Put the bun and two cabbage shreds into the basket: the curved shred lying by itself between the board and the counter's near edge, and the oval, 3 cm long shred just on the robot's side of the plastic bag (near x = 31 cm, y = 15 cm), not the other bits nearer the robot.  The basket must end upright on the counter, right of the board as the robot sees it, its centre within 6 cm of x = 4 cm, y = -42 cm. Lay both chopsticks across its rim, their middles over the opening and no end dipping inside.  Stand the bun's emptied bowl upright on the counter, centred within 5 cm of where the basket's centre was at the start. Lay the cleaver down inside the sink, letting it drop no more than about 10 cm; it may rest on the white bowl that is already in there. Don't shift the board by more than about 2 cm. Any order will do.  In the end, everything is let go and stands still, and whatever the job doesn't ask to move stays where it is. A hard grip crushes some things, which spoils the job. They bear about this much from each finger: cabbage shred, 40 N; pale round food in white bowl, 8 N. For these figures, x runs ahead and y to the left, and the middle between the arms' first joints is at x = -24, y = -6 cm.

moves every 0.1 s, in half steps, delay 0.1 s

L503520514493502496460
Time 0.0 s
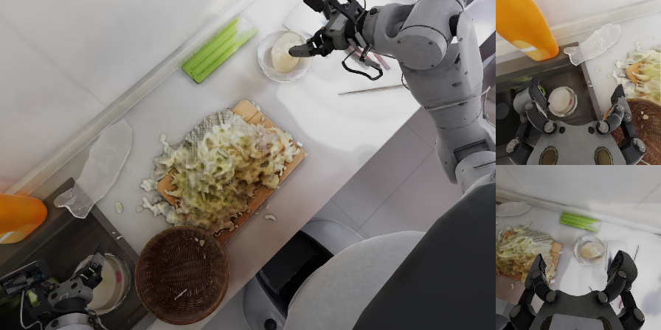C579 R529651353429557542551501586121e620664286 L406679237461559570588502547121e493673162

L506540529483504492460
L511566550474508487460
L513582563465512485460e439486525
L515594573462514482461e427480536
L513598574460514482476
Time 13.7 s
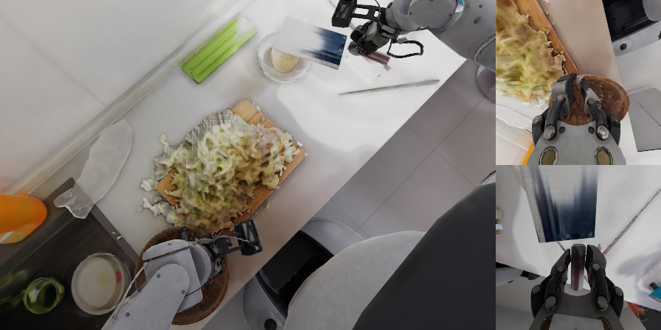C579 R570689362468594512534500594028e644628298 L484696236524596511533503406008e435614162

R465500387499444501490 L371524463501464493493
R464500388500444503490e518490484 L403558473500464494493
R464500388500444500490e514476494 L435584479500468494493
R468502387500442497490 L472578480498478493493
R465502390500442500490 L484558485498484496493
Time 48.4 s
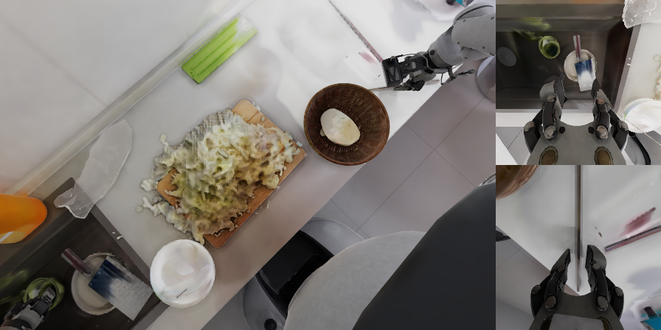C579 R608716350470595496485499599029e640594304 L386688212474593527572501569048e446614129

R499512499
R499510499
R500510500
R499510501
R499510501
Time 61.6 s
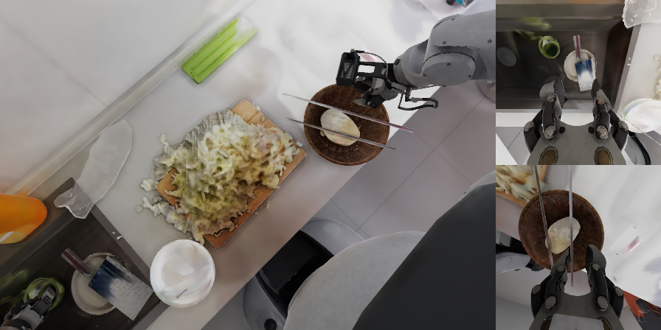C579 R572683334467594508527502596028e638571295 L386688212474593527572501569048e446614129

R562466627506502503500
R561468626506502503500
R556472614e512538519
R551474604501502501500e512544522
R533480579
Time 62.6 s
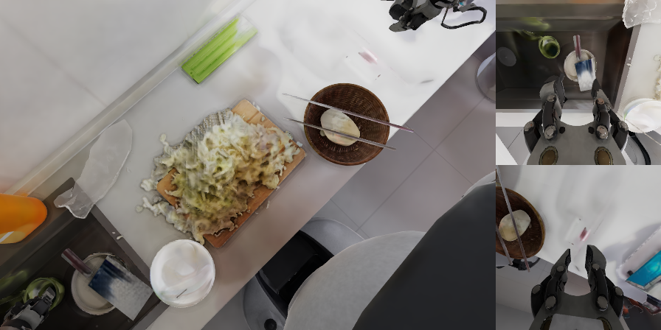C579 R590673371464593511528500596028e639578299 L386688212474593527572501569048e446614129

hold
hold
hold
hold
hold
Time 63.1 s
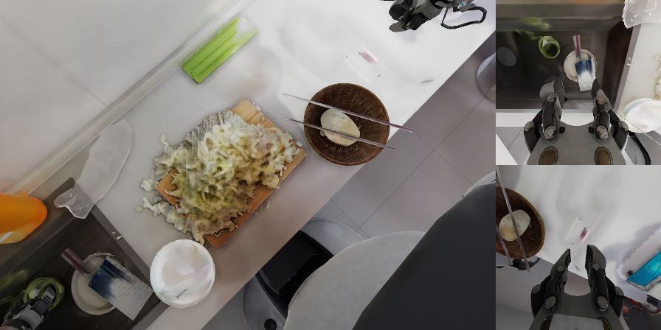C579 R590673370464593511528500596028e639578299 L386688212474593527572501569048e446614129

hold
hold
hold
hold
hold
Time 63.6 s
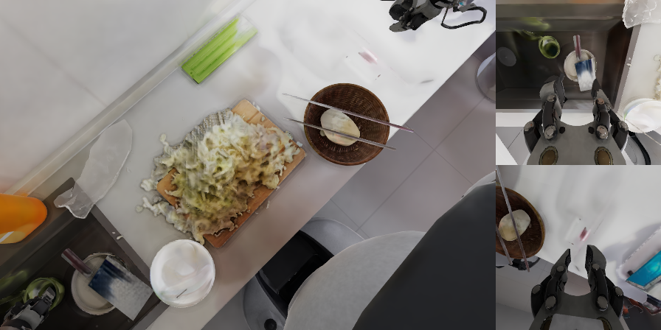C579 R590673370464593511528500596028e639578299 L386688212474593527572501569048e446614129

hold
hold
hold
hold
hold
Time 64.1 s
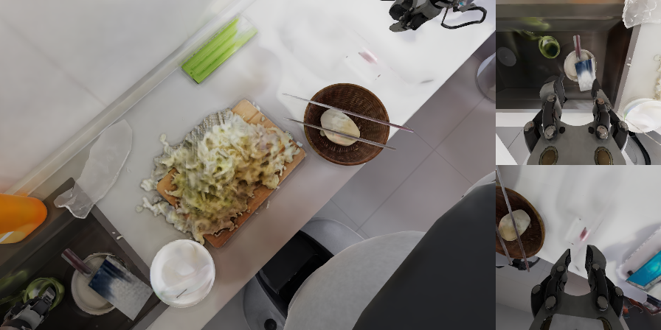C579 R590673370464593511528500596028e639578299 L386688212474593527572501569048e446614129

done
